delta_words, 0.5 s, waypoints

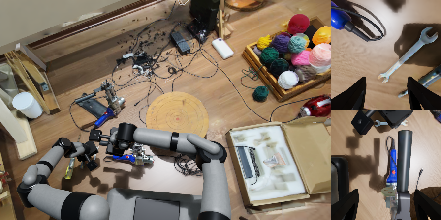R -207 977 296, -37 93 4, 10 0 100, 59. L -363 1233 331, 20 98 8, -82 22 -53, 46. Camera 1324, 1 90 43, 100 -1 0

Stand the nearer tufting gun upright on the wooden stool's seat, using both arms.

R left 14 down 45 away 29 cw 2 open 1 L right 45 down 1 near 2 tipnear 15 ccw 23 tipright 13 open 8
